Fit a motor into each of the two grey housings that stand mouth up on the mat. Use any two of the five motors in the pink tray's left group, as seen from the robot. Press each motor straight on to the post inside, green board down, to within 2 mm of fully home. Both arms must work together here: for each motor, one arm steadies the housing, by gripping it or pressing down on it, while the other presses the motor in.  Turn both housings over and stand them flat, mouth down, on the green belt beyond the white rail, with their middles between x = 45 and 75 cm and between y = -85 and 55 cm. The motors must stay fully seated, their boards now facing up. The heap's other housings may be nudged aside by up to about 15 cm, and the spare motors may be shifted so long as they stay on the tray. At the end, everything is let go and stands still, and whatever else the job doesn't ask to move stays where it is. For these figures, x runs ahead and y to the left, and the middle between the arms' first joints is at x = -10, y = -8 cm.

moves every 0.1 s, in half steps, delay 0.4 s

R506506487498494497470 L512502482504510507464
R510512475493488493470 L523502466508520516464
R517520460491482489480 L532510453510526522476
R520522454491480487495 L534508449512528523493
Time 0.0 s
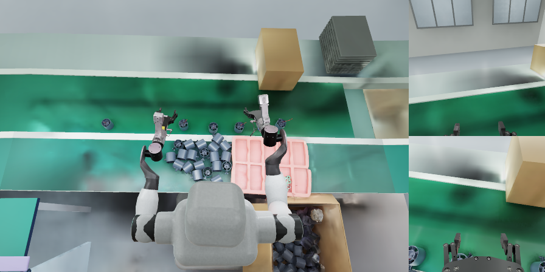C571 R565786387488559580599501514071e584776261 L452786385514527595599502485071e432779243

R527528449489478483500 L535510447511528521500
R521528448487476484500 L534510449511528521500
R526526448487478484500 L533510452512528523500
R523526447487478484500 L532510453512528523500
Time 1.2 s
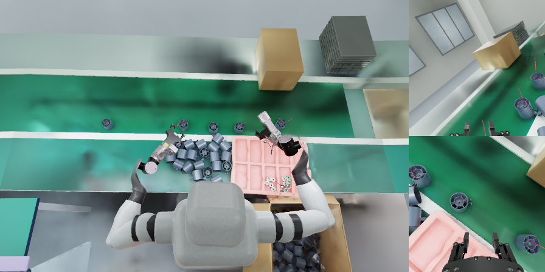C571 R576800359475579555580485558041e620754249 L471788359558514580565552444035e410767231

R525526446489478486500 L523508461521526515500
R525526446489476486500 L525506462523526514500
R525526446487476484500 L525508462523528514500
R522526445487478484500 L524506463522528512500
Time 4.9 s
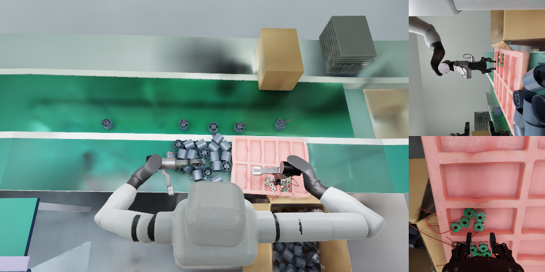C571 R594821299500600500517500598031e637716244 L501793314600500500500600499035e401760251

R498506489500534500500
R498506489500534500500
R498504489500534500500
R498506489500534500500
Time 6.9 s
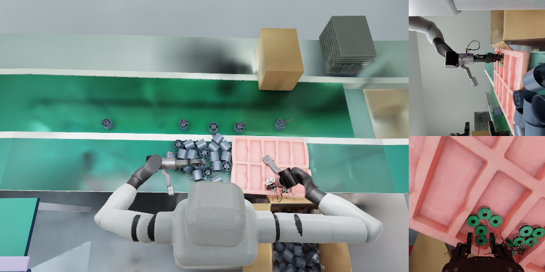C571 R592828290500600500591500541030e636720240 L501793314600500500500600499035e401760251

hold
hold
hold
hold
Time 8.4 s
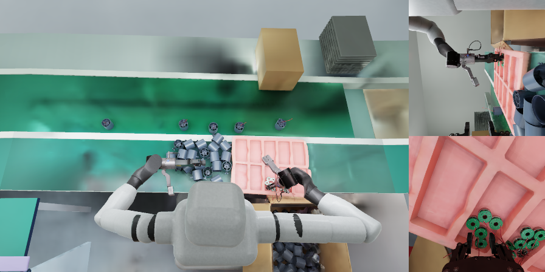C571 R592830290500600500591500541030e636721240 L501793314600500500500600499035e401760251

R502502499e502494511
R504502502
hold
R499504498
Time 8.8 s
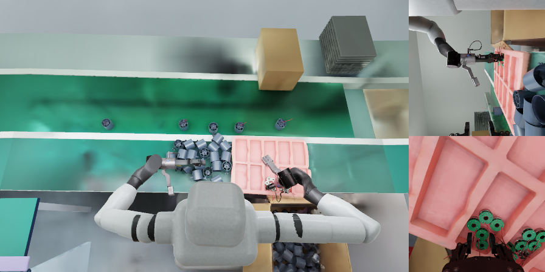C571 R591830290499600499591501541030e636722240 L501793314600500500500600499035e401760251

R499506498
R500504500
hold
hold
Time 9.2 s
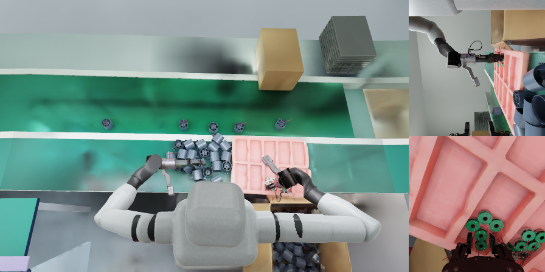C571 R592831290500600500591500541030e636721241 L501793314600500500500600499035e401760251

hold
R499504498
R499506498
R499504498500500500469
R500500500500500500469
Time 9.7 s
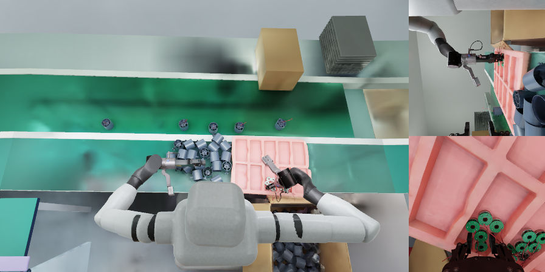C571 R592831290500600500591500541030e636722241 L501793314600500500500600499035e401760251

R500500500500500500478
R500500500500500500478
R500500500500500500478
R500496500
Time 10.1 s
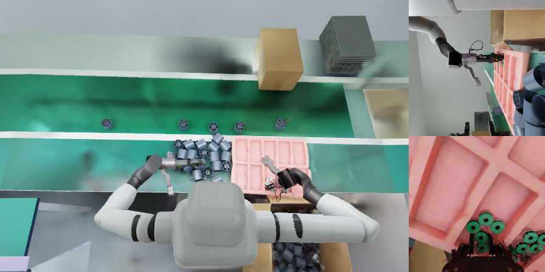C571 R592832290500600500591500541022e636722241 L501793314600500500500600499035e401760251

R500492500
R500488500
R500486500
R500486500
R500484500
R498474501
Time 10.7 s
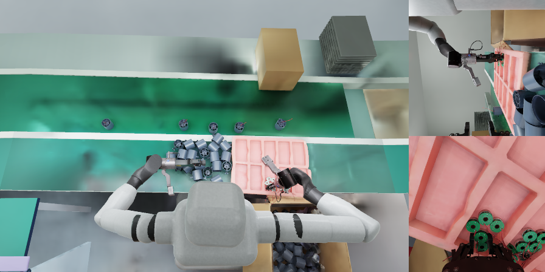C571 R592831290500600500591500541022e636721241 L501793314600500500500600499035e401760251

R500468500
R498460501504494507490
R498452501508490512490
R486458500513484516490
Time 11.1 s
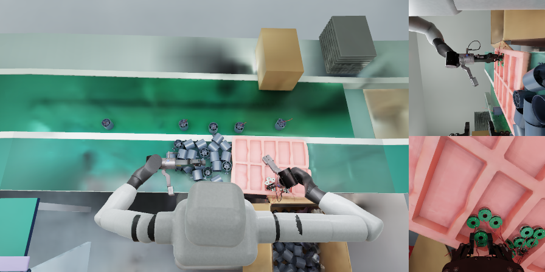C571 R592827290500600499591501541022e637714244 L501793314600500500500600499035e401760251

R463466502514482522490e485426510
R448472505515482524490e491462494
R442474514519482526490
R440476510517482527490
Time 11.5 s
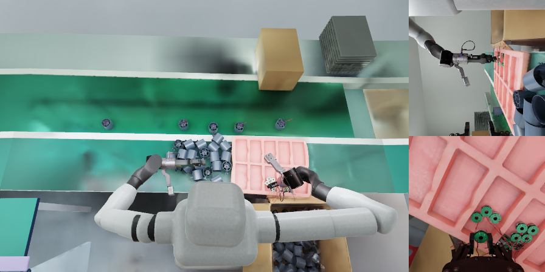C571 R589819291490599506588506546022e636697249 L501793314600500500500600499035e401760251

R443480508515482526490
R442480509516482528490
R442480514517484527490
R443482515517484527490e510530486
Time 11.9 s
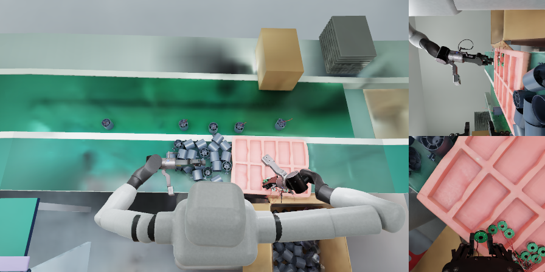C571 R577813294470594516579516559022e634689250 L501793314600500500500600499035e401760251

R442484516517484527490e512540485
R442484521517484527490
R439482520517484527490
R440484522518484529490
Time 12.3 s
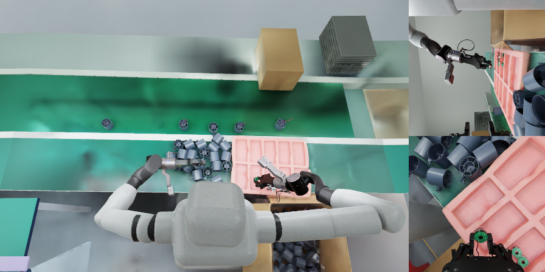C571 R564809296449583521566522572022e635691249 L501793314600500500500600499035e401760251

R440484522517482530490
R441484524516484528490
R441482526518486529490
R441482526518484529490
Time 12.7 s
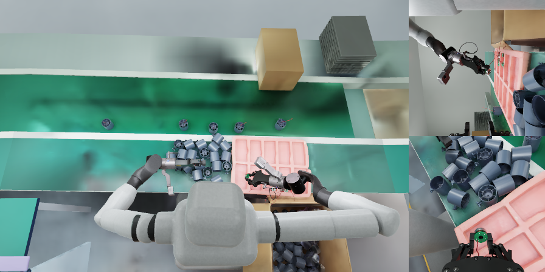C571 R552805300431568523551524582022e637702246 L501793314600500500500600499035e401760251

R441482526518484529490
R440480529518484529490
R440480529518484529490
R440480529518484529490
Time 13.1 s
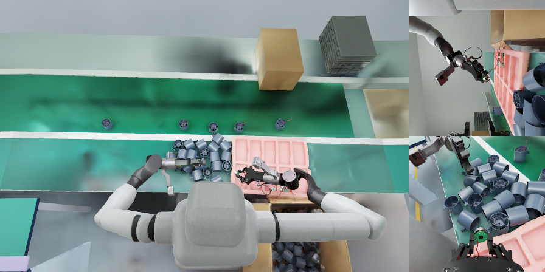C571 R540802303416550520535523591022e636720243 L501793314600500500500600499035e401760251

R439482527518484529490
R444482524517486527490
R454484520514488522490
R463488517511490517490
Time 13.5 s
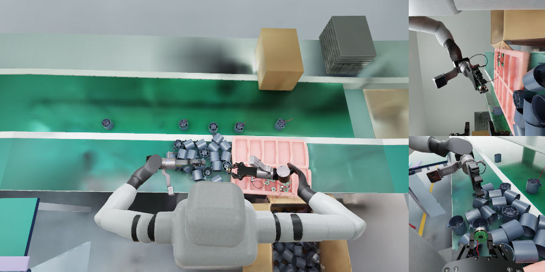C571 R527798308405529513518516597022e630739243 L501793314600500500500600499035e401760251

R479494511507496510490
R482496509505496508490
R481496508505494508490
R479494509505496508490
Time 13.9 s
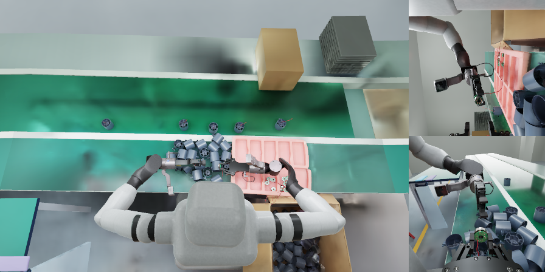C571 R518795312401512506507507599022e623752247 L501793314600500500500600499035e401760251

R485494507505496508490
R486496504504496507490
R485496507504496507490
R484494505504496507490
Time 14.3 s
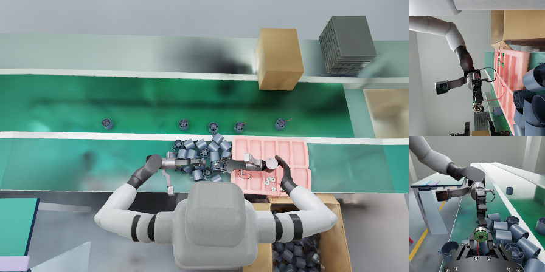C571 R514794313400506504504504600022e618757249 L501793314600500500500600499035e401760251

R489496505503498505490
R495498503
hold
hold
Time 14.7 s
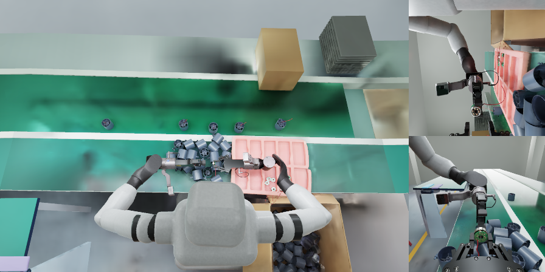C571 R512793314400502501501501600022e615760251 L501793314600500500500600499035e401760251

hold
hold
L516496499
L527492497
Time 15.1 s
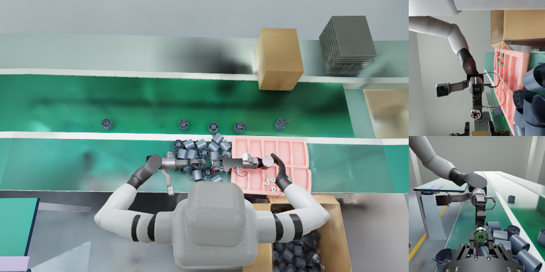C571 R511793315400501500500500600022e614761252 L501793314600500500500600499035e401760251

L530490495
L526492495e498496511
L518494498e494492513
L512500497
L513502499
L516500499
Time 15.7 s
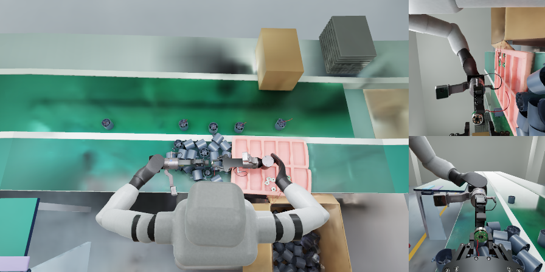C571 R511793315400500500500500600022e614761252 L506791314600500501500600499035e402761252

L518498498
L516498499e499496513
L512498500e497494514
L504502500
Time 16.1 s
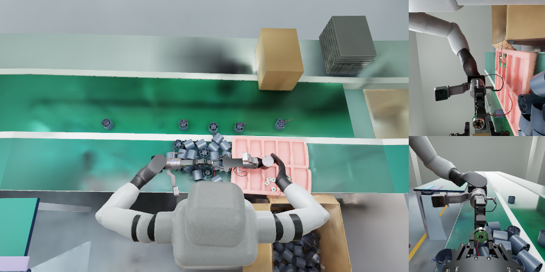C571 R511793315400500500500500600022e614761252 L508791314600500500500600499035e402760254

hold
L502500499502500499465
L502502499502500499465
L500502500500500500478
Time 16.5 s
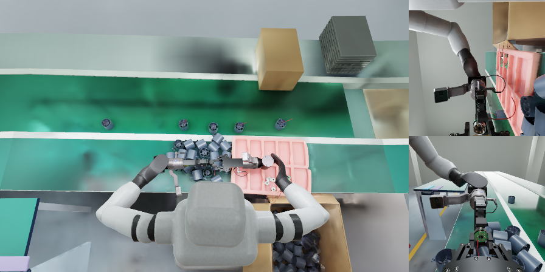C571 R511793315400500500500500600022e614761252 L510791314600500500500600499035e402760255

L500500500500500500478
L502500499500500500478
hold
hold
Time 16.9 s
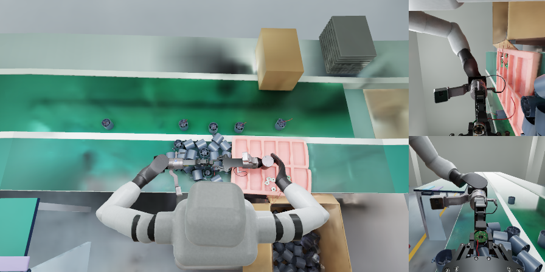C571 R511793315400500500500500600022e614761252 L510791314600500500500600500022e402760255

hold
hold
R499500498500498500514
R499500498500498500510
R500500500500500500508
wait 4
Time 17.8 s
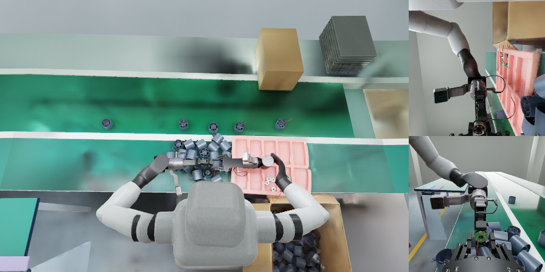C571 R511793315400500500500500600031e615760252 L511791314600500500500600500022e402760255

R519498500
R540500500
R539502501502498496500 L497506499508508512490
R527506501502496492500 L496510498517516522490
R521502503502496492483 L494506499521520525490
R521502503502496492483 L493508497521520525490e487470542
R520504501502496492489 L494508499519520526490e488468544
